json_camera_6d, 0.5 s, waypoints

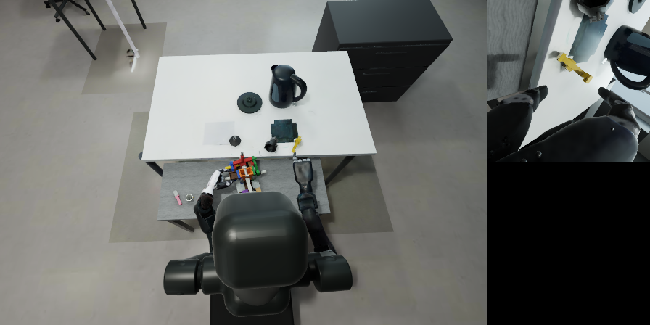R 253 -10 1062, 12 -50 85, -37 -82 -43, 58, tips -1 91 169, -5 167 181, -10 98 117, -31 99 119, -48 100 120. L -63 71 1129, 88 -1 48, -24 -88 41, 39, tips -7 107 159, -6 170 168, 8 110 110, 33 113 109, 41 114 111. Camera 1092, -2 -40 -92
{"right": {"position": [0.253, -0.010, 1.062], "rotation": [-0.919, 0.268, 0.289, -0.375, -0.821, -0.431], "gripper": 0.058, "thumb": [-0.001, 0.091, 0.169], "index": [-0.005, 0.167, 0.181], "middle": [-0.010, 0.098, 0.117], "ring": [-0.031, 0.099, 0.119], "little": [-0.048, 0.100, 0.120]}, "left": {"position": [-0.063, 0.071, 1.129], "rotation": [-0.417, 0.472, 0.777, -0.238, -0.882, 0.408], "gripper": 0.039, "thumb": [-0.007, 0.107, 0.159], "index": [-0.006, 0.170, 0.168], "middle": [0.008, 0.110, 0.110], "ring": [0.033, 0.113, 0.109], "little": [0.041, 0.114, 0.111]}}

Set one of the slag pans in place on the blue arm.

{"right": {"position": [0.253, -0.010, 1.062], "rotation": [-0.919, 0.265, 0.290, -0.373, -0.823, -0.429], "gripper": 0.064, "thumb": [-0.001, 0.091, 0.169], "index": [-0.005, 0.167, 0.181], "middle": [-0.010, 0.098, 0.117], "ring": [-0.031, 0.099, 0.119], "little": [-0.048, 0.100, 0.120]}, "left": {"position": [-0.063, 0.074, 1.135], "rotation": [-0.378, 0.471, 0.797, -0.237, -0.882, 0.408], "gripper": 0.000, "thumb": [-0.007, 0.107, 0.159], "index": [-0.006, 0.170, 0.168], "middle": [0.008, 0.110, 0.110], "ring": [0.033, 0.113, 0.109], "little": [0.041, 0.114, 0.111]}}
